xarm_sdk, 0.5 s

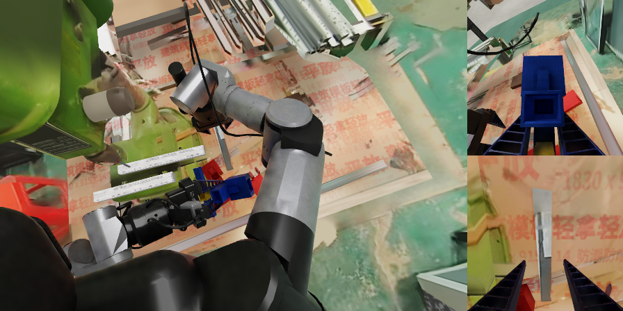R 436 -216 59, 9 0 -100, -3 -100 -1, 57. L 198 -192 221, 13 -92 -38, -91 4 -41, 33. Camera 74 -247 843, 31 1 -95, -31 -94 -11
right.set_servo_cartesian([436.5, -215.8, 59.2, -179.7, -5.1, -2.0])
right.set_gripper_position(465)
left.set_servo_cartesian([198.0, -192.5, 221.0, -132.7, -56.3, -134.5])
left.set_gripper_position(271)

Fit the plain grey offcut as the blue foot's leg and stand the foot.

right.set_servo_cartesian([439.8, -217.8, 57.0, -180.3, -5.5, -1.6])
right.set_gripper_position(463)
left.set_servo_cartesian([198.0, -192.4, 221.0, -132.8, -56.3, -134.4])
left.set_gripper_position(0)
